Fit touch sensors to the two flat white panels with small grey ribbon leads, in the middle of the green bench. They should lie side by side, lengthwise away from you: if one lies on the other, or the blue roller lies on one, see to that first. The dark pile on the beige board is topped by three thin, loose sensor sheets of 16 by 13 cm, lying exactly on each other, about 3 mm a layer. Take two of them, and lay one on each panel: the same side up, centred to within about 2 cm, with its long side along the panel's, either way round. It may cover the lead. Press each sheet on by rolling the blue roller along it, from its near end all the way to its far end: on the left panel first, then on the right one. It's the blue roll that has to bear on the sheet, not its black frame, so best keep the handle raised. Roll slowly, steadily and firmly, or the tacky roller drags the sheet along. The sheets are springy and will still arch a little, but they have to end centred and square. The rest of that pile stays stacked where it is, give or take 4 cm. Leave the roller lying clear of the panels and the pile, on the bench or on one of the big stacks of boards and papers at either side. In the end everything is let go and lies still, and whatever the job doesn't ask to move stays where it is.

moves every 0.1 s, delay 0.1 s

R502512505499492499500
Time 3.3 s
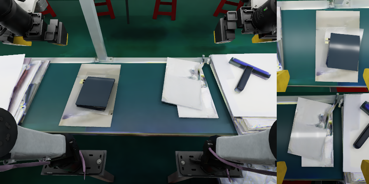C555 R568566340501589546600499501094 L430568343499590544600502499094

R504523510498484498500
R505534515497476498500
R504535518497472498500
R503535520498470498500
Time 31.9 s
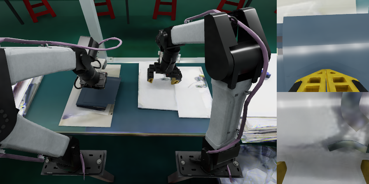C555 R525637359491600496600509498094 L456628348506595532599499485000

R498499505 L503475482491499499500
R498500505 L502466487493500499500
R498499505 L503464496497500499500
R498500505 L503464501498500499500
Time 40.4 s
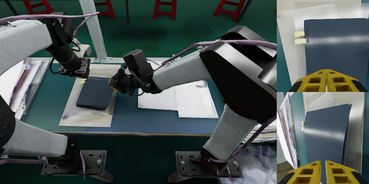C555 R468622344425558530560580494006 L445610346507597525599497486000

R494465493496498499500 L500503499
R500465492496498498500 L499502499
R504476488495498497500
R519494492494497496500
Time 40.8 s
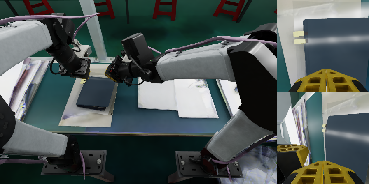C555 R467605346422554532556583496000 L445610346507597525599496486000

R532510498494496495500
R538518502494496495500
R542519502496495496500
R540518497496493497500
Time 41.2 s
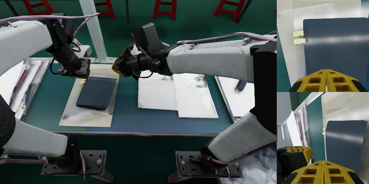C555 R474601348423555532556583494000 L445611346507597525599496486000

R537517495496491497500
R537515496497491497500
R537515496497490498500
R535515495497491498500
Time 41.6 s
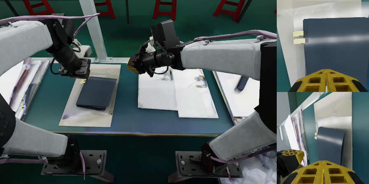C555 R489603354423556532557582493000 L445611346507597525599496486000

R535514495497491499500
R535513495497490499500
R533511496497490500500
R533511499497490500500 L502512500
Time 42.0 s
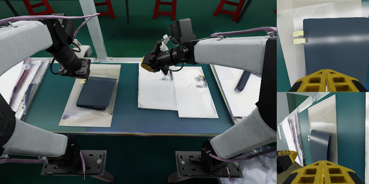C555 R503605357424557531558581494000 L445611346507597525599496486000

R532513500496490500500 L504525500
R530515498495490500500 L505531500
R527515496494490501500 L504528504
R522513493495490502500 L502519509505499500500
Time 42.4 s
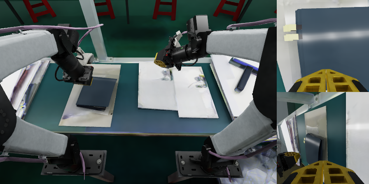C555 R515605362424557530559580497000 L446619343507598520599496485000

R517512492495491502500 L501514511506498500500
R513512491495492503500 L501511510505498500500
R509511491494493503500 L501509509504498500500
R506510491494493503500 L500508508503499500500
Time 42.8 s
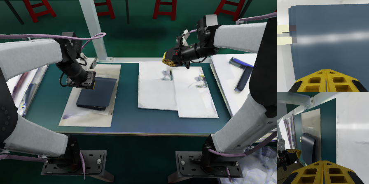C555 R523606364423558528560580499000 L446625344507597522599496486000

R502509490494494503500 L500504506
R498508490494495504500 L500504505
R495509489494495504500 L501505505
R495509490494496504500 L500507504
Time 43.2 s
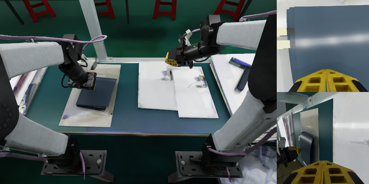C555 R526606364423558526561580500000 L446627345507597523599496486000

R495508491494496504500 L500509503
R495508491495497504500 L500508503
R496507493495497503500 L500508502
R497504494497498502500 L500508500
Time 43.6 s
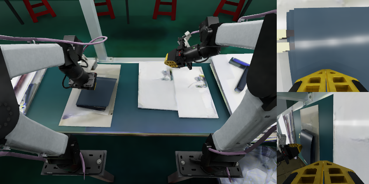C555 R525607363422558523559581499000 L446628346507596525599496486000

R498503496 L500508499
R499501498 L500508497
L500508497
L500508496
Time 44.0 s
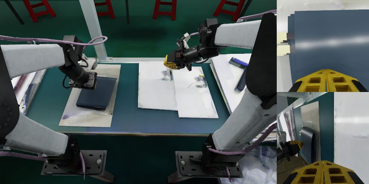C555 R524608362420557521558582499000 L446628347507596527599496486000

L500507495497499501500
L500507494497499501500
L500507494497499501500
L500507494497499500500
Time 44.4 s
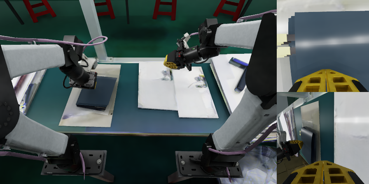C555 R524608362420557521558582499000 L446628347507596528599496486000

L500507493496499501500
L500507493496499501500
L500507493496499501500
R488504492500501501514 L500507493496499500500
R475508485500502501511 L500507493496499500500
R466508480500503502508 L500507493496500501500
R460500483503504502510 L504507492496500501500
R463496490506506502510 L508507492496500500500
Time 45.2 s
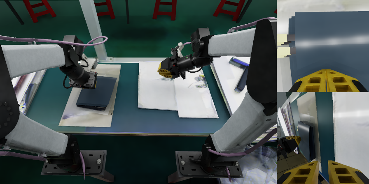C555 R517614354419556517556582495013 L446628348507596528599497486000

R465497492506508502506 L511507491496499500500
R465498493506508502511 L514507489496499500500
R464498494506509503511 L515507487495499499500
R464497495506509503506 L515507486495499499500
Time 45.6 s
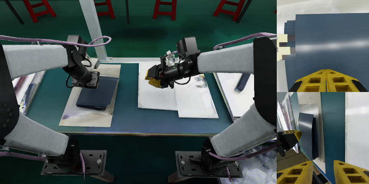C555 R505617346419555518555583494029 L449628349506595530599498486000

R463497496506510504512 L515507484494499499500
R463496497507510504512 L515507483494499499500
R463495498507510505506 L515507482494499499500
R466502504507510505500 L515507482493499499500
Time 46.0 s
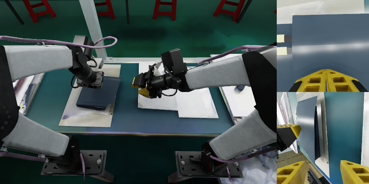C555 R493622338419555519555583493043 L453628349506595531599498486000

R468511510507510504500 L517507481493499499500
R479511514505509503500 L513507481493499499500
R483509515505508503500 L514507481493499499500
R484502517507507504500 L514507480492499500500
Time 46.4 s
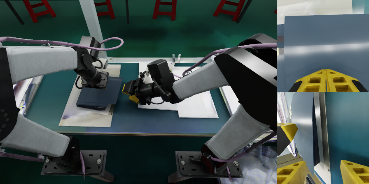C555 R484628336419555522554584491043 L458628348507595532599498486000

R486498514506505504500 L512496481492500500500
R491496511505504503500 L507485482492499500500
R494489512506504503500 L500474484492499500500
R495488511506504503500 L499466489493499500500
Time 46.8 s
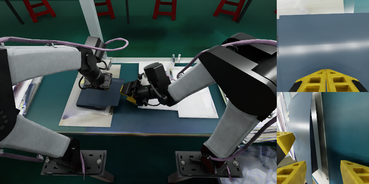C555 R481631338419554524553584491043 L461628345506596527599498486000

R496490510505504502500 L500464497
R496491509504503502500 L499464502499499500500
R496492507503502502500 L498468502498499501500
R497493505502502502500 L498469503497499501500
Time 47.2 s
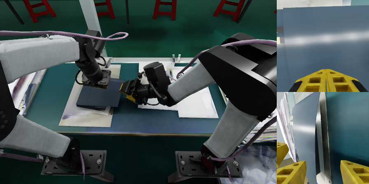C555 R481630339419552527552585492043 L461622342505598520599498486000

R497494504 L498473503498500501500
R498496503 L497479501497500502500
R499497502 L496481500497500502500
L496480503498500502500
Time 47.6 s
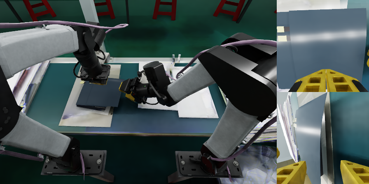C555 R480629340419551529551586493043 L461617343504599516599499486000

L496479504499500502500
L496480504
L496483504
L496486503
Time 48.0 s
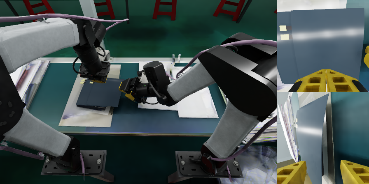C555 R480628340419550529551586493043 L461614343503599513599499486000

L496488504
L496488505
L497488506
L497487506
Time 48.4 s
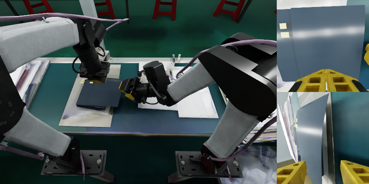C555 R480628340419550529551586493043 L461614342503599512599499486000

L497489506
L498492504
L498496501
L499497500
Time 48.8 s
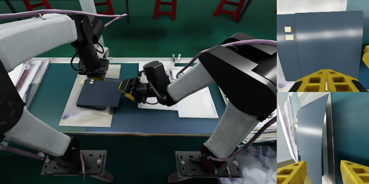C555 R480628340419550529551586493043 L460612344503599513599499486000

L499497500
L500497501
L500497501
L500497501
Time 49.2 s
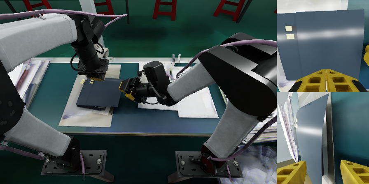C555 R480628340419550529551586493043 L460612344502599513599500486000

hold
hold
hold
hold
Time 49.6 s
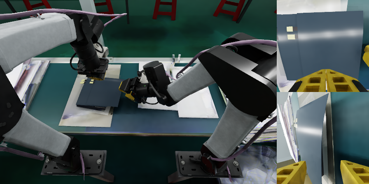C555 R480628340419550529551586493043 L460611344502599514599500486000

hold
R496500501501499500500
R491501503
R488501504
R485505503500498499500
R486509500
R488511499498499498500
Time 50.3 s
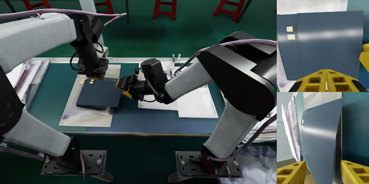C555 R477626342418548529549587496043 L460611344502599514599500486000

R490511498497500498500
R491512498497500498500
R491511499497500498500
R490511499497500498500
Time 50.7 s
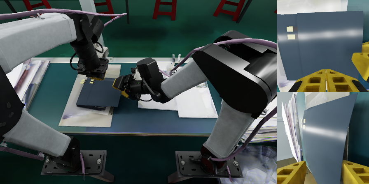C555 R474626342417548529550587497043 L460611344502599514599500486000

R493511498497501498500
R495511497497501498500
R498512497497501498500
R499512498497500498500
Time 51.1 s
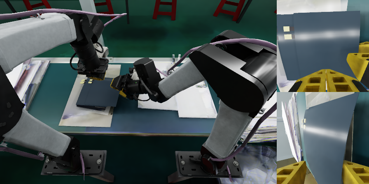C555 R472626342417549529550587496043 L460611344502599514599500486000

R499512498497500498500
R499512497497500498500
R499510497
R499505498
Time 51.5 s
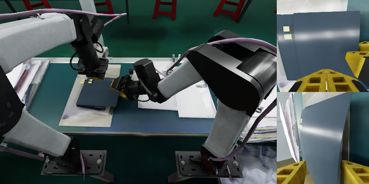C555 R472628342418550528551586495043 L460611344502599514599500486000

hold
hold
hold
R498502500 L486500502502500498500
R496502501 L472501504506499497500
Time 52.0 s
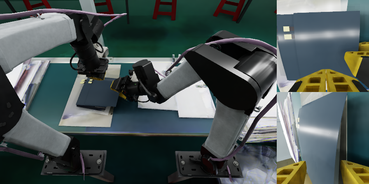C555 R471629342418551528551586494043 L459611344502599514599500486000

R498500503500500500490 L461501505509500495500
R501496505501500500490 L461504504510502495500
R503493504501500501485 L479505504507505495500
R505492504501500501491 L495506504504506496500
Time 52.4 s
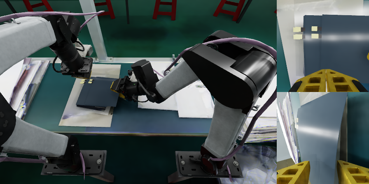C555 R471629342419551527552585494031 L445609345503597523600499492000

R505489502501500500486 L507506503502506497500
R505485502501500501490 L509506500500505497500
R504478503502500501489 L508507499500503498500
R504476503502500501493 L507507498499503498500
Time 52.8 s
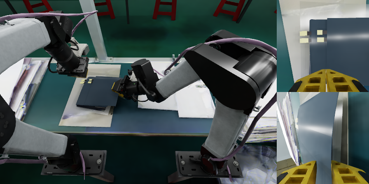C555 R471628342418551527552585493016 L443609346504597525599498489000

R503475502501500500492 L506506498
R503479500499500498495 L505503500
R500476500498500494491 L503502500
R498478498496501489495 L501502500
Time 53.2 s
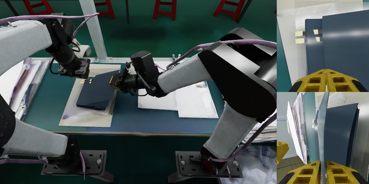C555 R468617344416546528548588498004 L445610346506597525599497487000

R503475497496502487500
R506468493497501488500
R508468494499500492500
R522478501500499495499
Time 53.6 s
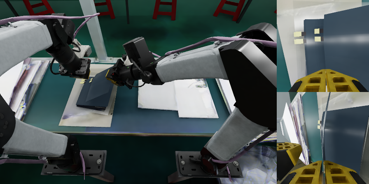C555 R467609345421555527555583493003 L445611346507597525599497486000

R535493505500498496499
R546502508500497497499
R539501506501497499499
R536499501502495500499
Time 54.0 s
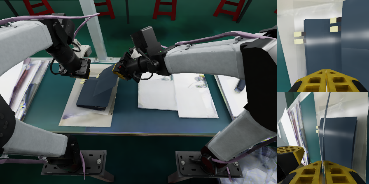C555 R476606349424559529559581490002 L445611346507597525599497486000

R535498500502493501499
R541497502502492501499
R534496502502494501499
R533497499502493501499
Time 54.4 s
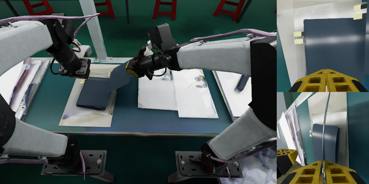C555 R488608353425559528559580490003 L445611346507597525599497486000

R533496499502492502499
R538495501503492502499
R532494502503494502499
R529493502503492502499 L502510500
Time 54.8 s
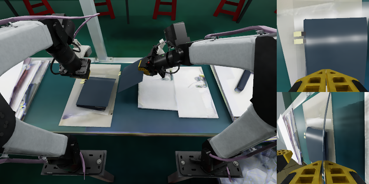C555 R500609356425560527560580490003 L445611346507597525599497486000

R530493503503492503499 L503521499
R536495506502492503499 L504530499
R531499503501494502499 L504522503
R526499500501493502499 L503517507504499500500
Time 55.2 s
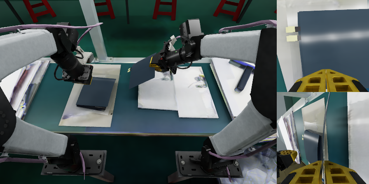C555 R511608360424559527560580493003 L446618344507598521599496486000

R522498498501492503499 L501513510505498500500
R522497500501492503499 L500514508504498500500
R523497500501494503499 L500512507503499500500
R518497497501494503499 L500509507503499500500
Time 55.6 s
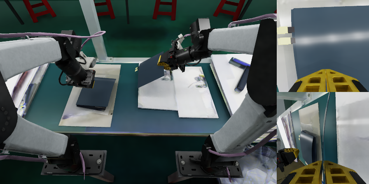C555 R519609362424560524560580495003 L446624344507597522599496486000

R512496495500495504499 L500507506503499500500
R508496496500495504499 L500505505
R504496496500496504499 L500506504
R502495495500497504499 L500507504
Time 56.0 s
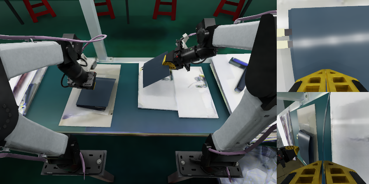C555 R524610363423560523561579496003 L446627345507597524599496486000

R500494494500497504499 L500508503
R500494495501498504499 L500508503
R500494496501498504499 L500507504
R500494497501498504499 L500505504
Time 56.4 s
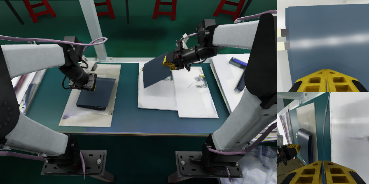C555 R524610363423560522561580497003 L446629345507597524599496486000

R500495497500499504499 L500505502
R500496497 L500505500
R500497498 L500505499
R500498499 L500505499
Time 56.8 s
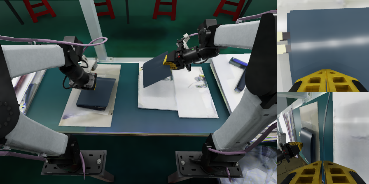C555 R524609362421557521558582498003 L446629346507596526599497486000

L500505499
L500505498
L500505498
L500505496
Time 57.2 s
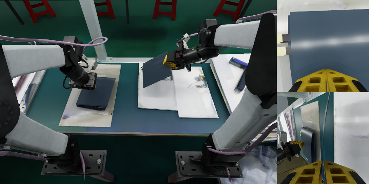C555 R524609362420557521557582497003 L446629347507596527599497486000

L500504495
L500504495
L500504495
L500504495
R499514497502502499499 L500504495
R498529494503503499499 L500504495
R498531493503504499499 L500504495
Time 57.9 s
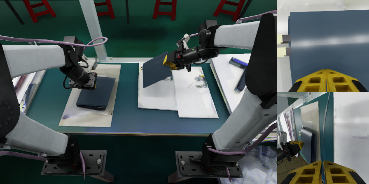C555 R524610361420556521557582498003 L446629347507596527599497486000

R499528498503504499499 L500504495
R500522505505503499499 L500504495
R500516506504502498520 L500505495
R500515504502502498520 L500506495
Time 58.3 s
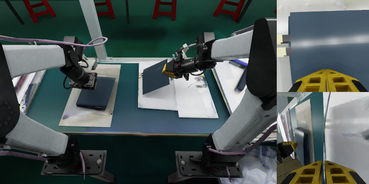C555 R524618359420555524557582498004 L446629347507596527599497486000

R507523502500502498522 L506506494
R513535499498501498508 L513506492
R518543496497501498500 L518506491497500500500
R521544495 L522506488496500499500
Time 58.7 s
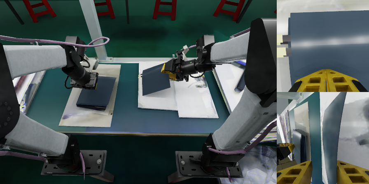C555 R526622360421555526557582499028 L448629348506596529599498487000

R524526494 L522506485495500498500
R526508495 L522506483494499498500
R521486495 L521506482494499498500
R514470496501497501500 L520506481493499499500
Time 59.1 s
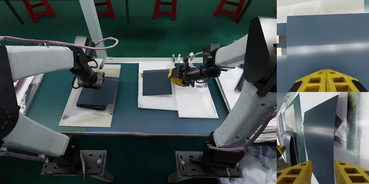C555 R535629360423557528558581496028 L454629349506595531599499486000

R505469494500496501500 L515506481493499499500
R486477487499497502500 L513506481493499499500
R469488481498498503500 L512506481492499499500
R460498477496500503500 L514506480492500499500
